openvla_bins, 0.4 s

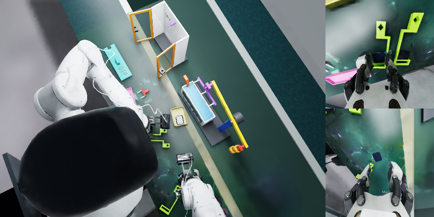R 113 298 1066, -3 -2 100, 99 -13 3, 50. L -63 102 1199, 23 24 94, 2 97 -25, 34. Camera 1213, 0 -23 -97

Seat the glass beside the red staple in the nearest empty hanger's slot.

128 128 128 128 128 128 104 125 128 129 128 128 128 59
